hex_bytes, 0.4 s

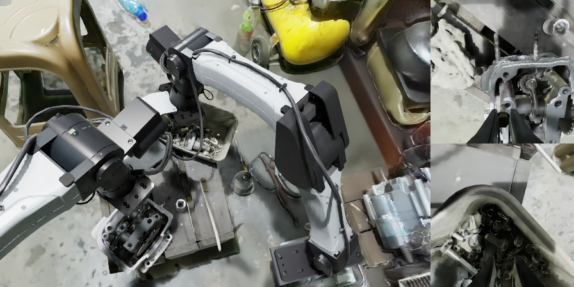R -26 660 311, -19 97 -12, -47 1 88, 16. L -100 569 122, 4 100 3, 79 -1 -61, 10. Camera 716, 10 93 36, 99 -11 0

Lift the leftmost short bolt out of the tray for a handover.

7FF802805800800800D5C7FB80280281A807808FFF
